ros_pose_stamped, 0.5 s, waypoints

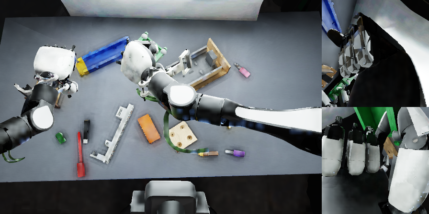R 496 46 172, 22 1 -98, -61 -78 -14, 9, tips 39 88 66, 40 55 72, 25 72 4, 39 72 -9, 55 69 -26. L 482 290 128, 19 -46 -87, 97 -1 22, 33, tips 30 -99 70, 31 -43 70, 17 -69 6, 32 -69 -7, 46 -70 -20. Camera 155 8 867, 29 2 -96, 0 -100 -2
right_pose: {position: {x: 0.4956, y: 0.0465, z: 0.1718}, orientation: {x: -0.938, y: 0.329, z: -0.101, w: 0.042}}
right_gripper: {position: 0.0095}
right_thumb: {thumb_x: 0.0388, thumb_y: 0.0885, thumb_z: 0.0662}
right_index: {index_x: 0.0400, index_y: 0.0545, index_z: 0.0724}
right_middle: {middle_x: 0.0250, middle_y: 0.0723, middle_z: 0.0041}
right_ring: {ring_x: 0.0395, ring_y: 0.0723, ring_z: -0.0086}
right_little: {little_x: 0.0545, little_y: 0.0688, little_z: -0.0256}
left_pose: {position: {x: 0.4818, y: 0.2896, z: 0.1278}, orientation: {x: 0.706, y: 0.659, z: -0.090, w: 0.242}}
left_gripper: {position: 0.0326}
left_thumb: {thumb_x: 0.0295, thumb_y: -0.0986, thumb_z: 0.0699}
left_index: {index_x: 0.0312, index_y: -0.0426, index_z: 0.0702}
left_middle: {middle_x: 0.0175, middle_y: -0.0688, middle_z: 0.0059}
left_ring: {ring_x: 0.0316, ring_y: -0.0690, ring_z: -0.0074}
left_little: {little_x: 0.0459, little_y: -0.0697, little_z: -0.0204}

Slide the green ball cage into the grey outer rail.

right_pose: {position: {x: 0.4116, y: 0.0760, z: 0.1065}, orientation: {x: -0.874, y: 0.479, z: -0.073, w: -0.038}}
right_gripper: {position: 0.0000}
left_pose: {position: {x: 0.4817, y: 0.2896, z: 0.1277}, orientation: {x: 0.706, y: 0.660, z: -0.090, w: 0.242}}
left_gripper: {position: 0.0392}
left_thumb: {thumb_x: 0.0296, thumb_y: -0.0981, thumb_z: 0.0698}
left_index: {index_x: 0.0312, index_y: -0.0433, index_z: 0.0699}
